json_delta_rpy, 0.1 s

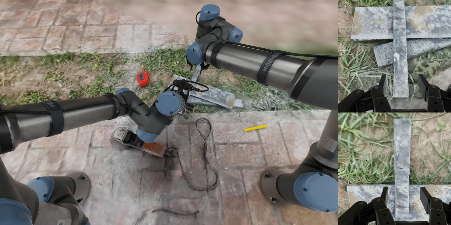R 615 -143 90, -7 3 -100, -42 -91 1, 52. L 395 -44 96, 45 -20 -87, -40 -92 0, 52. Camera 60 6 743, 40 2 -92, -1 -100 -2

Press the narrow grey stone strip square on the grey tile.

{"done": true}
